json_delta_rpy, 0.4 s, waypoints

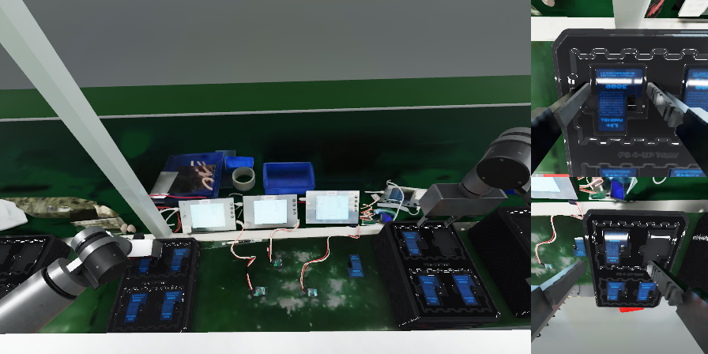R 408 -451 239, 0 0 -100, 1 -100 0, 67. L 391 374 77, 27 2 -96, 4 -100 -1, 60. Base. Camera 83 -1 848, 63 0 -78, -1 -100 -1

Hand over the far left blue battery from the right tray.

{"right": {"position": {"x": -0.3, "y": -0.1, "z": -0.1}, "rotation": {"roll": 0.1, "pitch": 0.0, "yaw": -0.1}}, "left": {"position": {"x": -0.3, "y": -0.1, "z": 2.6}, "grip": 0.85}}
